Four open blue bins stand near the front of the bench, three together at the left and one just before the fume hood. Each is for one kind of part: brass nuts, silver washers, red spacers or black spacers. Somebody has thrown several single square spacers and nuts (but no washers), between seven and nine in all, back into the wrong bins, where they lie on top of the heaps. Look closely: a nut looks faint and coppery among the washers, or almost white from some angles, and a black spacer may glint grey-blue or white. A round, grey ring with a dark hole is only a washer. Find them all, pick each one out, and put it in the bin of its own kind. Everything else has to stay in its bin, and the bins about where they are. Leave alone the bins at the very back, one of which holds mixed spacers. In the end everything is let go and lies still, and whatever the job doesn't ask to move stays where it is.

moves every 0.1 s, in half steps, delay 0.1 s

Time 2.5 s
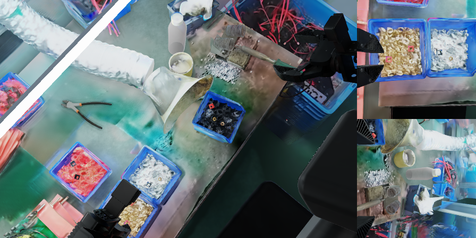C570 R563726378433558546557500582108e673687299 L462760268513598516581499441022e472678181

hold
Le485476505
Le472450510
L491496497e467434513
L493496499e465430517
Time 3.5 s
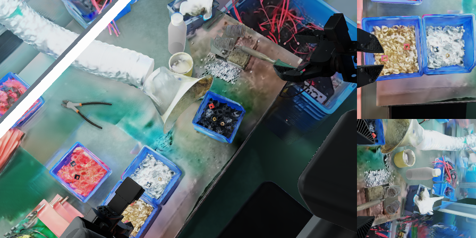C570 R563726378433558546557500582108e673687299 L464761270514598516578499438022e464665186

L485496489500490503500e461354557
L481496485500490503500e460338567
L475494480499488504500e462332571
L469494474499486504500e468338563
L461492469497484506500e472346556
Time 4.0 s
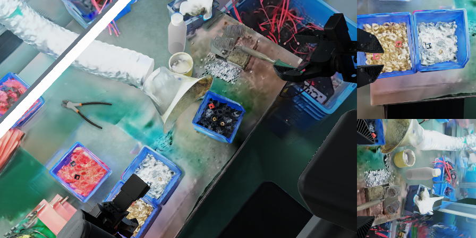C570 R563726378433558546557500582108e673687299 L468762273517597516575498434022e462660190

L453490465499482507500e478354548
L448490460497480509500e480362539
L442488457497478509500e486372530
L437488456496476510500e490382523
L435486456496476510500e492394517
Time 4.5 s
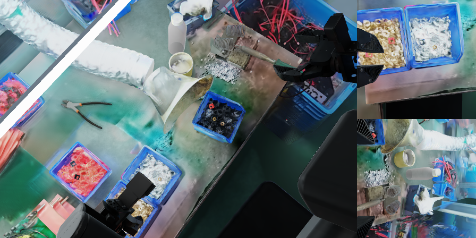C570 R563726378433558546557500582108e673687299 L470762274518597516574497432022e459653194

L436486457497476509500e496404510
L438486458497476509500e499418504
L441486461497476509500
L446488467500478508500
L462492476502480504500e503452497
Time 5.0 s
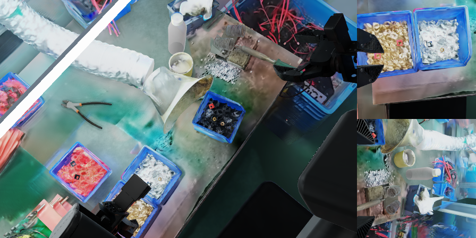C570 R563726378433558546557500582108e673687299 L465761271514598515576499435022e458647197

L477494481501484501500e500456503
L468490481502484504500
L467492480502482504500
L471494481502482504500
L478494485500488503500
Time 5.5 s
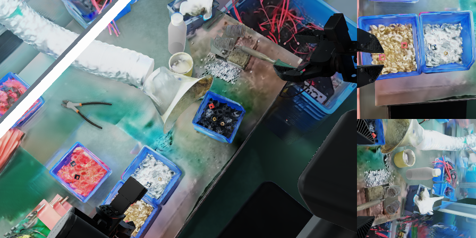C570 R563726378433558546557500582108e673687299 L464761270514598516578499438022e458644197

L484494488499492501500
L490496493
L494498497
hold
hold
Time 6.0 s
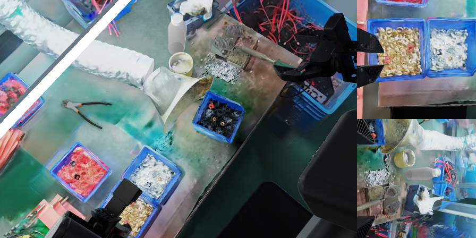C570 R563726378433558546557500582108e673687299 L462761269512598516580500441022e458642197

hold
hold
L505528507
L512554514
L516560509
L512550505
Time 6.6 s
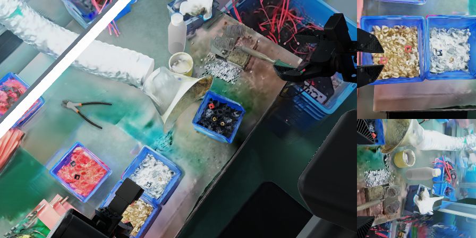C570 R563726378433558546557500582108e673687299 L464768271512598516581500441022e457644201

L506532505
L506520503
L503508503501500499478
L501504501501500499478
L500502500500500500485
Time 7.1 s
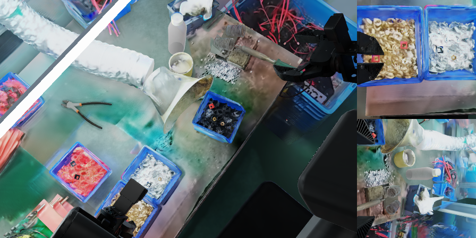C570 R563726378433558546557500582108e673687299 L464773272513598516580500441012e457647204

L499502499500500500489
L499500499500500500489
L500500500500500500489
L498484496
L495466493
L491444492
L491432492
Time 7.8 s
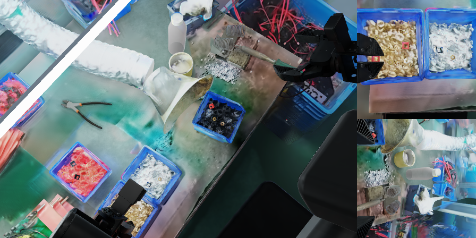C570 R563726378433558546557500582108e673687299 L464767270513598516580499441012e457645201

L494456497
L497484503
hold
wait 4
L491498513500494500490
L480496525500488500490
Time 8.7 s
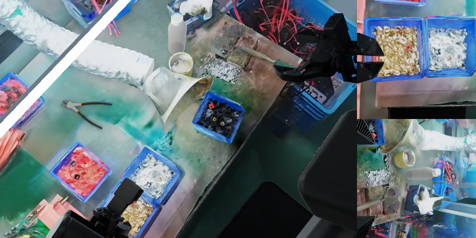C570 R563726378433558546557500582108e673687299 L463762270513598516582499442012e458642200

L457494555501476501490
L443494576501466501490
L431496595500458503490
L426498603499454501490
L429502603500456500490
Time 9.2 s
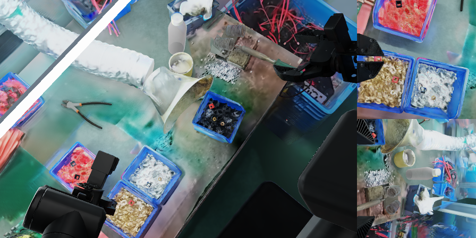C570 R563726378433558546557500582108e673687299 L449761288507598519596499471000e456644213

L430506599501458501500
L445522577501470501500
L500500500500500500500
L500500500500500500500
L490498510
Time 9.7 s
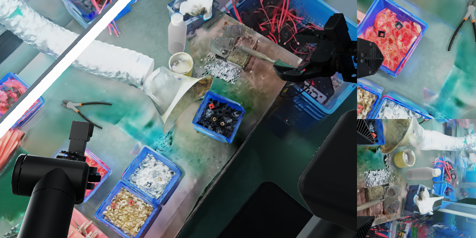C570 R563726378433558546557500582108e673687299 L440762299503598520599499488000e456648227

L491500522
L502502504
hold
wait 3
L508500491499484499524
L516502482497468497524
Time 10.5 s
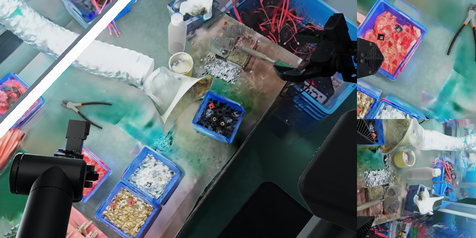C570 R563726378433558546557500582108e673687299 L440762301501598520600500494003e456649227

L522502474496458496521
L524504471496454496509
L526502469496454496500
L526504466493454496500
L526504469494454495507
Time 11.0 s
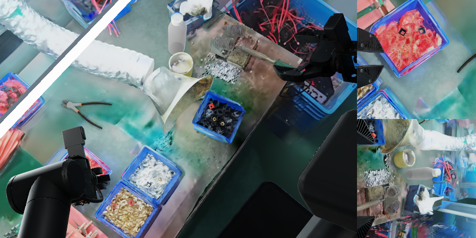C570 R563726378433558546557500582108e673687299 L446762294496599515594498535024e456652221

L526504472496452496507
L526504469496452496506
L527504468496454496500
L526504469496454496494
L529504469496454496494
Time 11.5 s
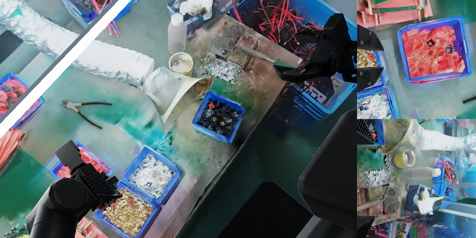C570 R563726378433558546557500582108e673687299 L451763287494599509570498571029e456655213

L526504472496458496495
L524504474496462496500
L516502485497476497500
L510500493499490499500
hold
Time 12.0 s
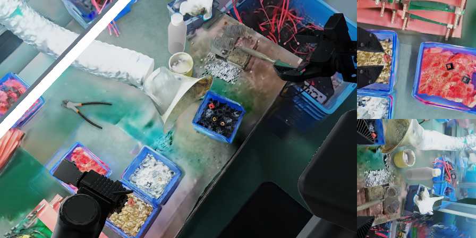C570 R563726378433558546557500582108e673687299 L456764282494600504548499587025e457658207

hold
hold
hold
L499524499
L496548499
L497554497
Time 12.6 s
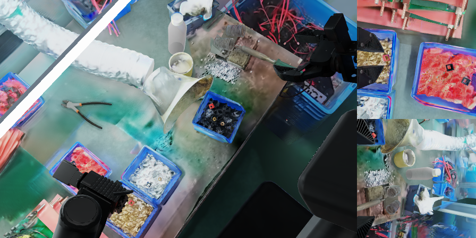C570 R563726378433558546557500582108e673687299 L455768283494600504548499588025e457659208

L497544497
L497530500
L499520499
L500510500500500500475
L504508498500500500475
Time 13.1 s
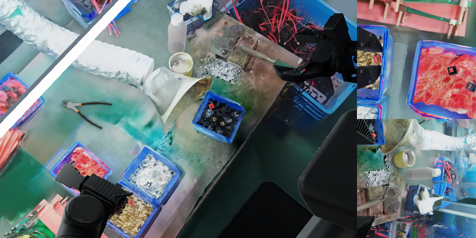C570 R563726378433558546557500582108e673687299 L454773283494600504548499588018e457661211

L508508497499502499483
L507508495499502499487
L507508495499502499487
L505508494499500499487
L505490494
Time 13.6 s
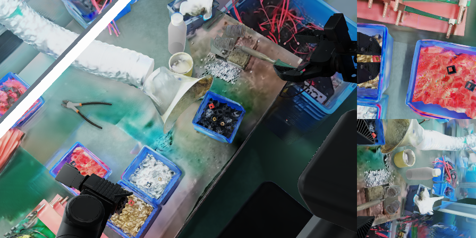C570 R563726378433558546557500582108e673687299 L454773283494600505548499588014e457661210

L508472494
L507444495
L503424500
L499448504
L499480504
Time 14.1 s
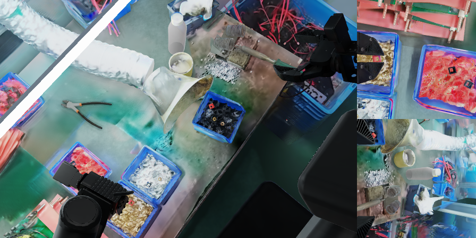C570 R563726378433558546557500582108e673687299 L455762282494600504547499588014e457657207

hold
hold
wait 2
L490498510500508500490
L481496523500516500490
L458492551501530501490
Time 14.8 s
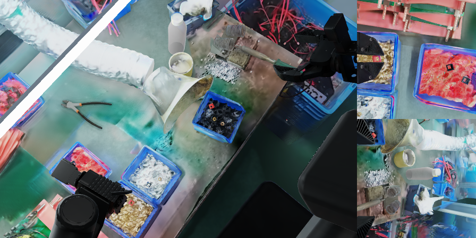C570 R563726378433558546557500582108e673687299 L455762283495600504552499585014e457656211

L446490567501540501490
L435494576500544503490
L434502577500544503490
L446520561499530501490
L456534547499514501490
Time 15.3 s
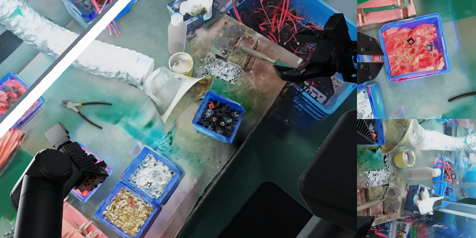C570 R563726378433558546557500582108e673687299 L441762301497600507579498561014e458655231

L475542521
L489540509
L496526502
L500514503
L500504503501500501514
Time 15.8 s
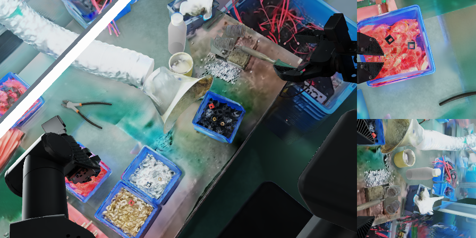C570 R563726378433558546557500582108e673687299 L438770303497600506581499559014e461659241

L500502503501500501508
L501502501500500500506
hold
hold
hold
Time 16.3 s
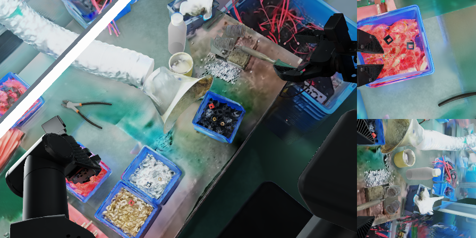C570 R563726378433558546557500582108e673687299 L438770304496600506580499560020e461658241

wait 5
L499486499
L497472500
L483462506
L471460514503498503500
L451474526506496505500
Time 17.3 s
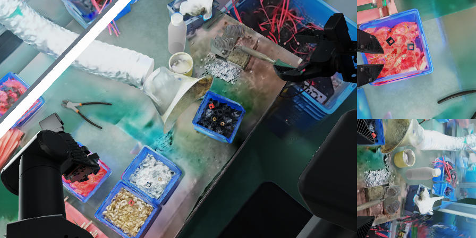C570 R563726378433558546557500582108e673687299 L436764305496600506580499560020e461657243

L440490535507494507500
L450498527506494505500
L464504516504496504500
L479504505
L490502502
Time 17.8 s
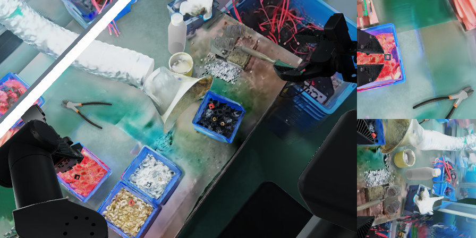C570 R563726378433558546557500582108e673687299 L425763311492599511578499562020e463657248

hold
hold
hold
hold
L496520502503494503500
L492538506506490505500
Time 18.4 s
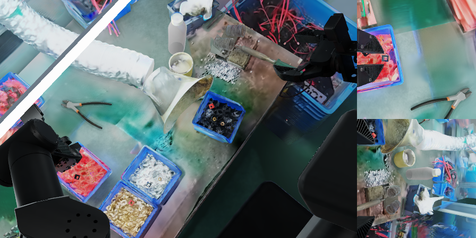C570 R563726378433558546557500582108e673687299 L424764312491599512577500563020e464658249

L497542503503492503500
L499532501
L497520506
L497516503
L497508500501500501479
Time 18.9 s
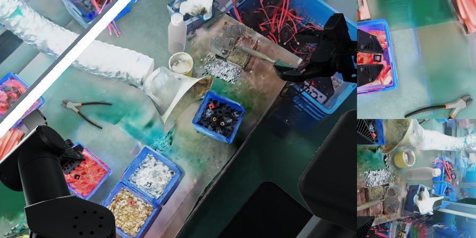C570 R563726378433558546557500582108e673687299 L424772312489599513575499566020e465662250

L497502500501500501479
L497500500500500500486
L497498500500500500489
L499498501500500500489
L500500500500500500489
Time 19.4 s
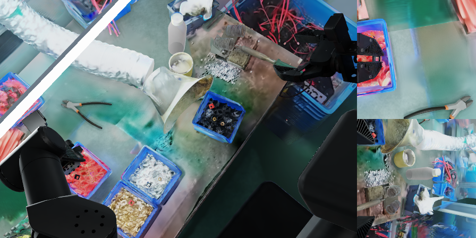C570 R563726378433558546557500582108e673687299 L424772312489599513575499566012e465662250

L500482497
L501464496
L503446497
L506440497
L504462498
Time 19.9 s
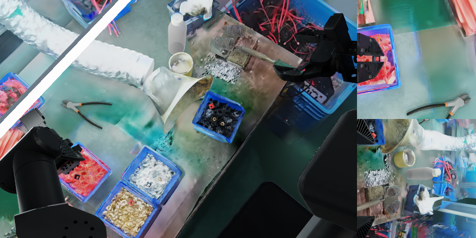C570 R563726378433558546557500582108e673687299 L425764311489599513575500566012e463659246

L501484501
hold
hold
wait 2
L517500502501504501490
L536498506503506500490
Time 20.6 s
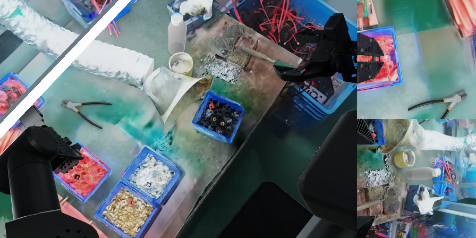C570 R563726378433558546557500582108e673687299 L426762311488598513576500565012e461656242

L577496511506514500490
L602494516509520503490
L631496521510526501490
L637496523511526502490
L641496527511528502490
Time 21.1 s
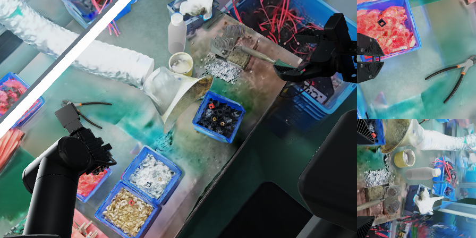C570 R563726378433558546557500582108e673687299 L450761315489597522586498552012e458656234

L642500526510528501490
L640498532510528501490
L640500534510526501490
L640500540510526501490
L640502540510528501490
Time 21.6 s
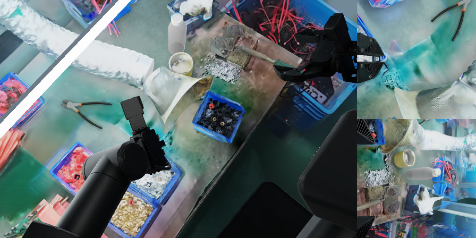C570 R563726378433558546557500582108e673687299 L484761323493594532595497531012e460659237

L638500546510528504490
L635502549509528503490
L634502553510528501490
L630502557511526502490
L620504559509524503490
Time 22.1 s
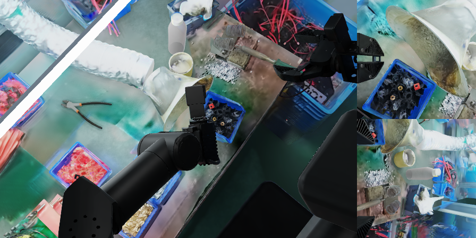C570 R563726378433558546557500582108e673687299 L516761335499591542600498507012e467664252

L614506562509524503490
L584520559509518503490
L563534550504512501490
L530546539e542546525
L515548531e534550510
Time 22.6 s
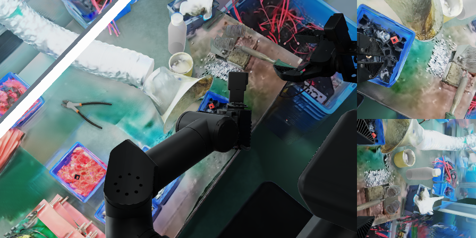C570 R563726378433558546557500582108e673687299 L535766349503588547600501493012e479670266

L506534514
L506514505
L504502504501502499514
L503502503500502500511e501510496
L503502500500500500509
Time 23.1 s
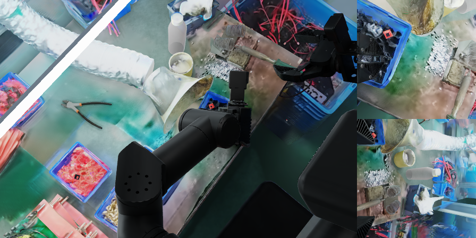C570 R563726378433558546557500582108e673687299 L536770351504588547600500493019e483675267

hold
hold
hold
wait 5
L497488494
L495476487
